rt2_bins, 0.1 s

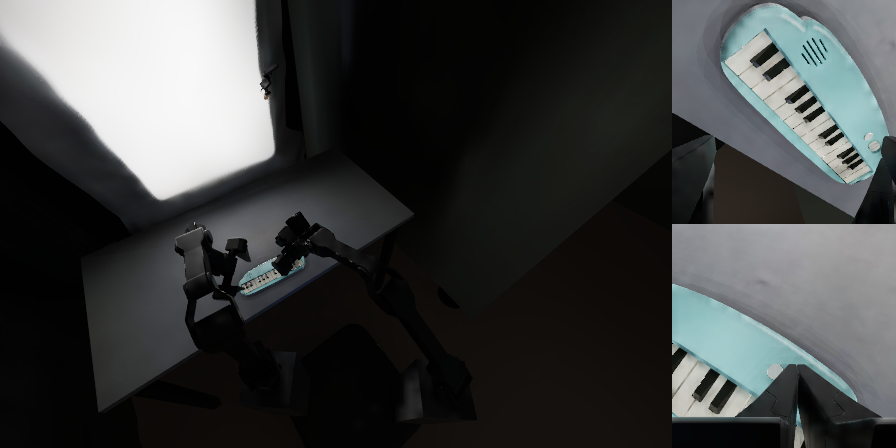R 376 258 57, 19 65 -74, 90 -41 -13, 0. L 268 359 105, 21 -29 -94, 97 -3 23, 86. Camera -112 38 863, 62 4 -78, 5 -100 -1

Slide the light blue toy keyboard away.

0 127 128 130 128 128 128 255 128 127 128 125 133 143 0
